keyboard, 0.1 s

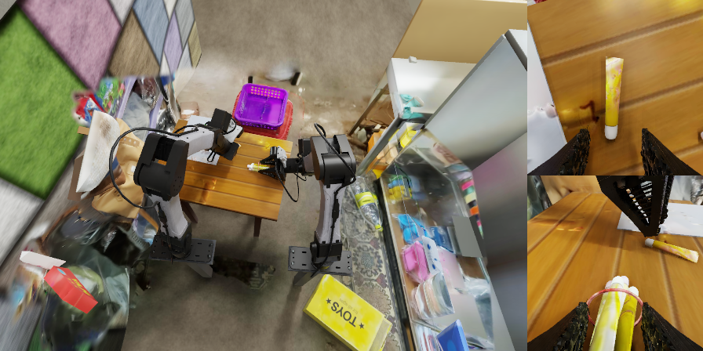R 16 934 523, -97 25 8, 8 1 100, 41. L -108 919 582, 21 92 34, 87 -1 -50, 40. Camera 949, 2 89 46, 100 -2 0

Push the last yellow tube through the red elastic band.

R> x7 L> f1
